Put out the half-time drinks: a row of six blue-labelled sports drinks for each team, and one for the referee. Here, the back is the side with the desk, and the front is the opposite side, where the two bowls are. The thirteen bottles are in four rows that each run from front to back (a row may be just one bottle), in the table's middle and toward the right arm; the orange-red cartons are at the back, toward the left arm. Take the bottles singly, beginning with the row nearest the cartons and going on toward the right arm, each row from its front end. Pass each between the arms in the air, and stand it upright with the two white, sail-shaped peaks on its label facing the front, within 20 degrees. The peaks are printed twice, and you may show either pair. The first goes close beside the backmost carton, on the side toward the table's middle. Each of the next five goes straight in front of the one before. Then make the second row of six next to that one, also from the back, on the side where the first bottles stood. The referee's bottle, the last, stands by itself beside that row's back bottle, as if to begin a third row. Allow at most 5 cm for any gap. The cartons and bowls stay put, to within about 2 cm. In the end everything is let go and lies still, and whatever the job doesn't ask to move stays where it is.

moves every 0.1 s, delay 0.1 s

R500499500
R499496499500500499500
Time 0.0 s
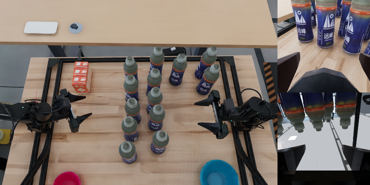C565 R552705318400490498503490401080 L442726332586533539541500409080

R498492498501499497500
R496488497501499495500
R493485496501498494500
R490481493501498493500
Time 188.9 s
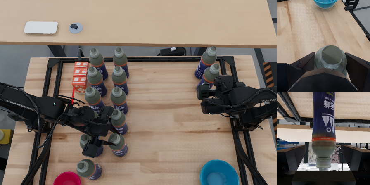C565 R578717359493553585400501492076 L474707290573565477470499405039

R499507511 L500501501500500500508
R499507511 L499504501
R500507511 L498502501
R499507510 L496500501
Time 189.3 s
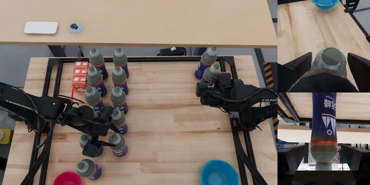C565 R578720363493553585400501491076 L475707291573564477470500405048

R499506511 L495497502
R499506511 L496496501
R499507511 L496497501
R499507510 L496497502
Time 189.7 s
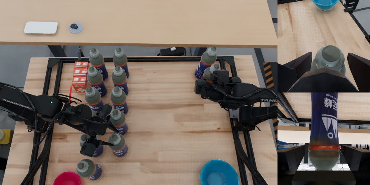C565 R578722367493553585400501492076 L473705291573564477470500405048

R500504506 L497499501
R500502504 L497499501
R499503503 L496498501
R500502502500501501460 L496497501
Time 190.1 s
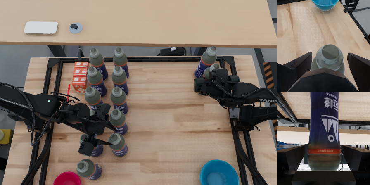C565 R577724370493553585400501491076 L472703291573564477470500405048

R499500501501500500460 L496497502
R500501500500500500460 L496496501
R501501500500500500460 L496496501
R500497500500500500460 L495498501
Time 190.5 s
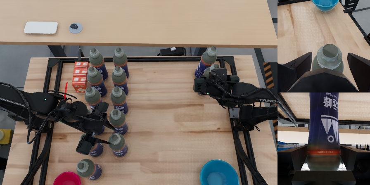C565 R577724370493552585400501492064 L471701292573564477470500405048

R500493500500500500460 L495497501
R500491500 L497498501
R500492501 L498499501
R499493501 L498500500
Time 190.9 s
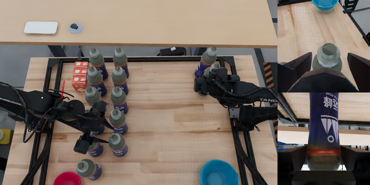C565 R577723370493554584400502491064 L469700292573564477470500405048

R500493501
R500493501 L498501501
R500493501 L499500501
R499495501
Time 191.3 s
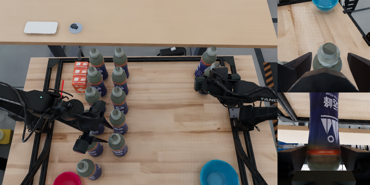C565 R577721370493554584400502491064 L469699293573564477470500405048

R500490501 L499495500500500501506
R500486500 L499491500500500501506
R500489500 L500493500
R500495501
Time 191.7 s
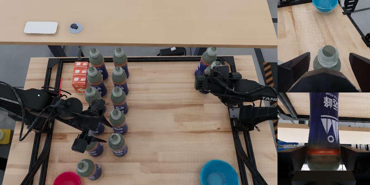C565 R577719370493554584400502491064 L468696293573564477470500405053

R499497501 L500502500
R499497501 L499503500
R500498501 L500503500
R500498500
hold
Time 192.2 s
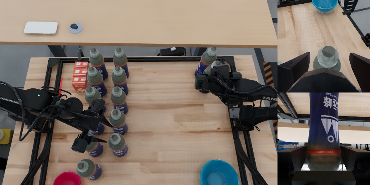C565 R577718370493553584400501491064 L468696293573564477470499405053

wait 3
R493499498500497500490
R475498493499490500490
R451497483498480500490
R430495468497470500490
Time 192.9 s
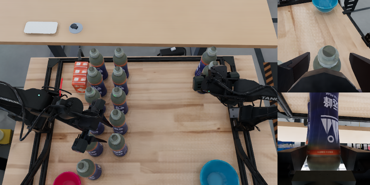C565 R568717367482554582402501478064 L468696293573564477470499405053

R418494451497462500490
R413493434498457500490
R416492418500455501490
R426492408501456502490
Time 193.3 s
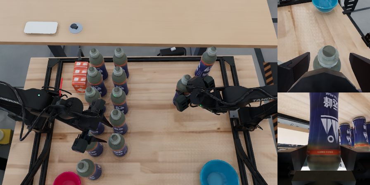C565 R539715347446556563424500435064 L468696293573564477470499405053

R440493404502459502490
R456494410502464503490
R472494427502472503490
R486497455501483502490
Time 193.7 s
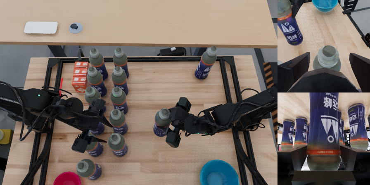C565 R516713308418553523473500404064 L468696293573564477470499405053

R495498481500493501490
R499500496
hold
hold
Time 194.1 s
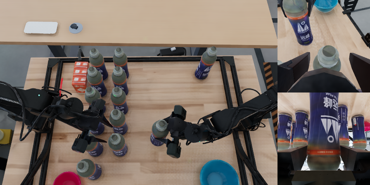C565 R515713304417552518479501402064 L469697293573564477470499405053

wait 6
L501499500
L505496500500500501500
L512491500501500501500
L518487500501501502500
L524486501502501503500
L529486502502501503500
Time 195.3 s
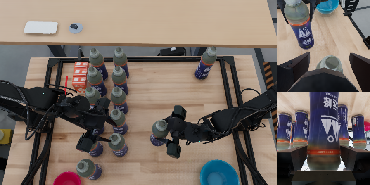C565 R515713304417552518479501402064 L474693293571566477469500405053

L533487503502501503500
L535488505502501504500
L537490505502502504500
L537493506502502504500
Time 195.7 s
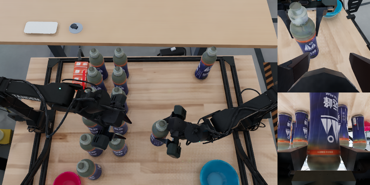C565 R515713304417552518479501402064 L487688294567571478468500405053

L537497508501502504500
L535500509501502504500
L533502510501502503500
L529504509501501503500
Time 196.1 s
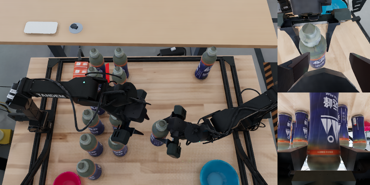C565 R515713304417552518479501402064 L504688298562575477465500406053

L525506509
L519505509501501502500
L514504506
L508502504
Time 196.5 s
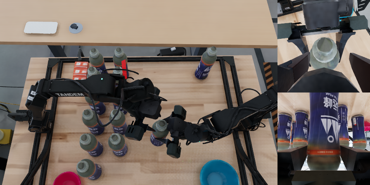C565 R515713304417552518479501402064 L511690301560577477464500407053

L504502501
hold
hold
hold
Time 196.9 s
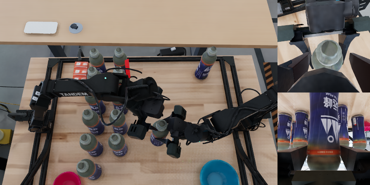C565 R515713304417552518479501402064 L513691301560577477464500407053

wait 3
L502503499
L504506498
L505507497
L506508497
L506508498
L506507498
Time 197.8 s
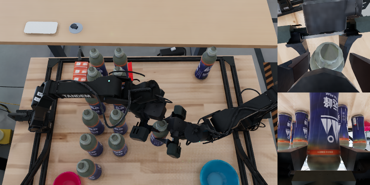C565 R515713304417552518479501402064 L515694300559577476463500407053

L505505498
L504504498
L502502500500500501460
L500500500500500501460
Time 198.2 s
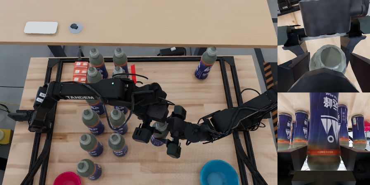C565 R515713304417552518479501402064 L516696300559577477463500407047

L500500500500500500460
L500499500500500499462
L499500499500500500462
L499500500500500500462
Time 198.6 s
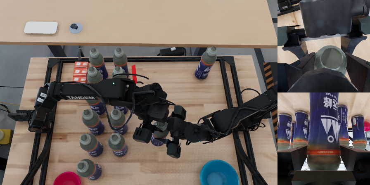C565 R515713304417553518479501402064 L517696300559577477464500407039

R500501500500500499515 L500497499
R500502500500500499515 L500496500
R504500499500500500513 L500497500
R509499498 L500497500
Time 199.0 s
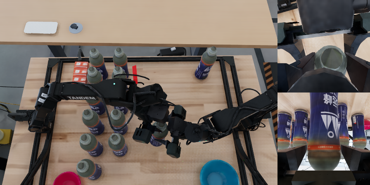C565 R515712304416552518479500402076 L516697300557579477463499407039

R512497498 L501495500
R511497498 L501495500
R507500498 L501495501
R506501499 L500497500
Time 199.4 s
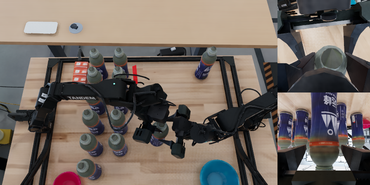C565 R518709303416551518479500402077 L516697300558578477463499407039

R508500499
R508499499
R507500498
R507500498
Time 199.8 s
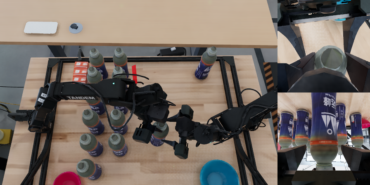C565 R521708302416551518479500402077 L516696300558578477463500407039

R506500498
R505501499
R505501500
R505500499
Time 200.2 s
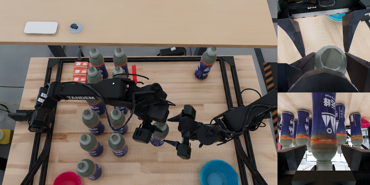C565 R523707302416551518479500402077 L516696300558578477463500407039

R505501499
R504501499
R504501499
R504502499
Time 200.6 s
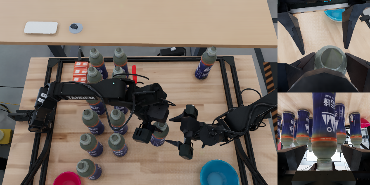C565 R524706301416551518479500402077 L516696300558578477463500407039

R504501499
R504502499
R504501500
R505501499
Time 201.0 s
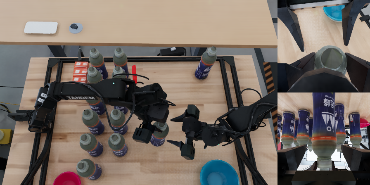C565 R526705301416551518479500402077 L516696300558578477463500407039

R505501499
R504501499
R503502499
R502503500
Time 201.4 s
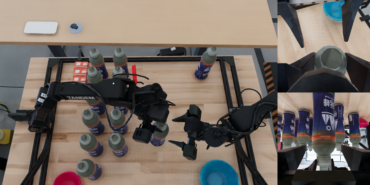C565 R527704301416551518479500402077 L516696300558578477463500407039

R501504500
R501504500
R500504500
R500503500
R501503500
R501502500
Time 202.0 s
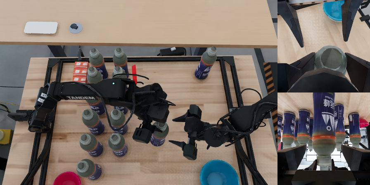C565 R527704301416551518479500402077 L516696300558578477463500407039

hold
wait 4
L495501494500503500490
L482504478501512501490
L465509459502524502490
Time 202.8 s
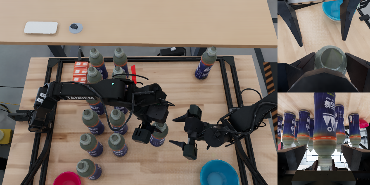C565 R527705301416552518479500402077 L515696298558578475461500408039

L448512444502534502490
L435514441501538501490
L429514445500539500490
L431514454499536499490
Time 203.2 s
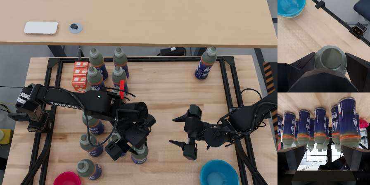C565 R527705301416552518479500402077 L492700278540579453424499435039

L442512466498529499490
L462508481499517499490
L484503493499507500490
L497501499
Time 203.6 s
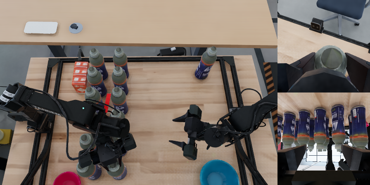C565 R527705301416552518479500402077 L472703267522577440406499465039

hold
hold
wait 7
R500501504500501499500
R501501515500504499500
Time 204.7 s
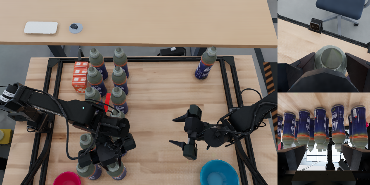C565 R527705301417552519478500402077 L472703267522577440406499465039

R503500531500509500500
R506501546500514500500
R511502558500518500500
R518503566500521499500
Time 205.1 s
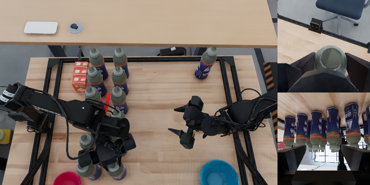C565 R529705315420552530465500406077 L472703267522577440406499465039

R526504571500523500500
R534505572500524500500
R542507569500525500500
R548507564500526499500
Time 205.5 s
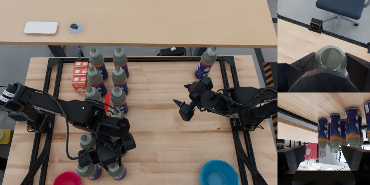C565 R540706343434552554436500423077 L472703267522577440406499465039

R553508557500526499500
R555508549500526500500
R555509541501524500500
R552509532501522500500
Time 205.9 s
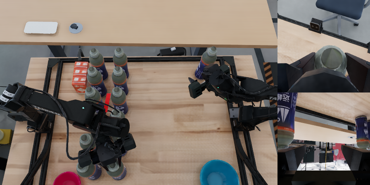C565 R561709365458553574413501450077 L472703267522577440406499465039

R546508523500519500500
R539506516500516500500
R529505511500511500500
R517503506500507500500
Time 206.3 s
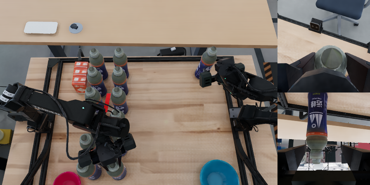C565 R578712374478552582403501474077 L472703267522577440406499465039

R507501502
hold
hold
hold
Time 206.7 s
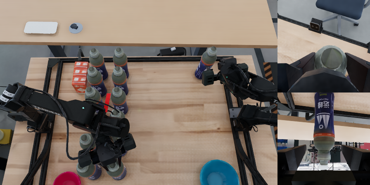C565 R581713375482553583402501478077 L472703267522577440406499465039

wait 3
R499502504 L500504500
R498505509 L500508500
R498508511 L500511500501500500490
R497508511 L500510500
R497508510 L501508501
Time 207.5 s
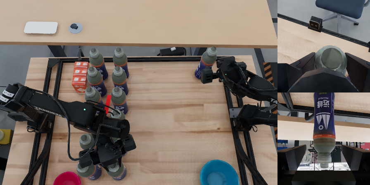C565 R581715378482552583402500479077 L472706267522577440406499465039

R498507510 L500507501
R498507511 L500503501501499500514
R498507511 L499502500501500500510
R497507510 L500502500500500501508
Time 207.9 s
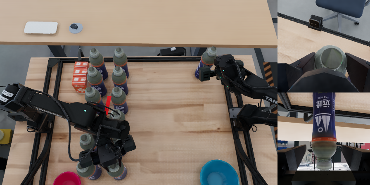C565 R580718383482553583402500479077 L472707267523577440406501465047

R498508510 L500503500
R498507511 L499500502
R498507511 L499499504
R498508511 L499497504
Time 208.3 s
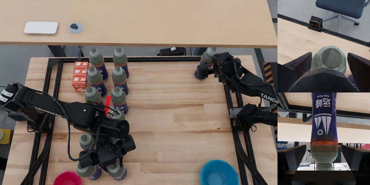C565 R579720386482553583402500479077 L472707267522577440406500465048

R497507511 L498496504
R498507510 L498496505
R498507510 L498497504
R499505506 L499499502
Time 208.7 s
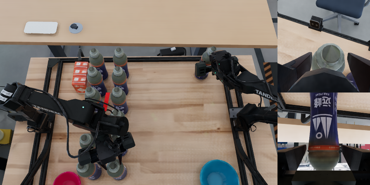C565 R578723391482553583402500478077 L471705269522577440406500465048

R499503504 L499498502
R499502503 L499497504
R499502502500499500460 L498497504
R500501501501500500460 L498496504
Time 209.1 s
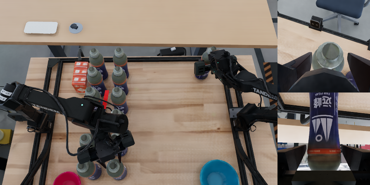C565 R577724392482553583402500478071 L471703270522577440406500465048

R500501500500500499460 L498496504
R501502500500500499460 L498496504
R501498501500500500460 L499498504
R501496500500500500460 L499498503
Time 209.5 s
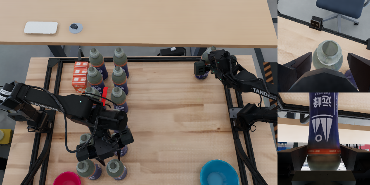C565 R577724393481552583402500478064 L470701272522576440406500465048

R500493500 L499499503
R500494500
R499493501 L499500501
R499492501 L499499501
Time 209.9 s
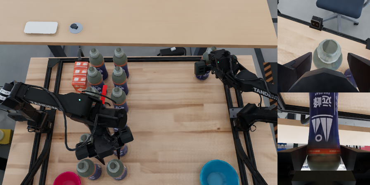C565 R578724392482554582403501478064 L470700272522576440406500465048

R499491502 L499499502
R499491501 L500500502
R500491501 L500500501
R500492501 L499500502
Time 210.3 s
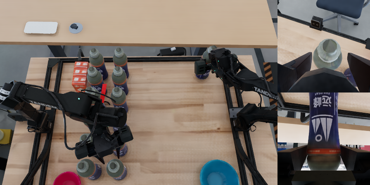C565 R578722392482554582403501478064 L470699273522576440406500465048

R500493502
R499489501 L499495501501499500506
R499484501 L500490500501499500506
R499487501 L500493499
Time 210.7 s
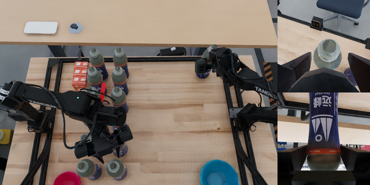C565 R578719392482554582403501478064 L470697273523577440406501465052

R500493501
R500496501 L500503501
R500497501 L500502501
R499496501 L500502501
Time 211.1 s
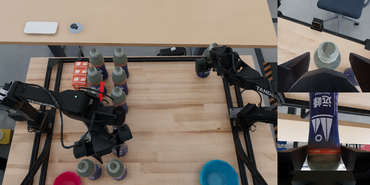C565 R578718392482554582403501478064 L470696273523577440406501465053

R499496501
R500497501
hold
hold
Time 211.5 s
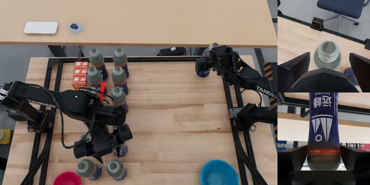C565 R577718392482553583402501478064 L470697273523577440407500465053

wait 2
R492498500500496500490
R471494499499487500490
R443490495498474500490
R421486488498464500490
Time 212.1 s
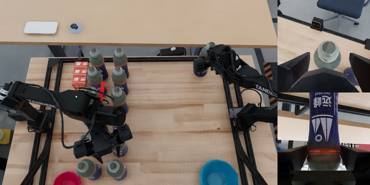C565 R570716392473554580406501467064 L470697273523577440407500465053

R411484480499458500490
R411484472500457500490
R419486467501460502490
R437489469502468502490
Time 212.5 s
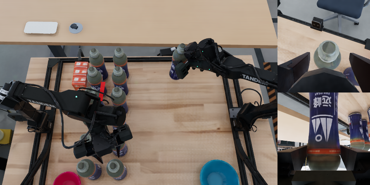C565 R537711384434555552438499422064 L470697273523577440407500465053

R461493478502479502490
R485497491501492501490
R497500498
hold
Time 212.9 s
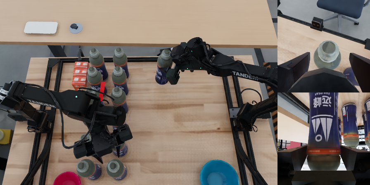C565 R523709378423553535459500409064 L470697273523577440407500465053

hold
hold
hold
L506501504500498500500
L522499517500490499500
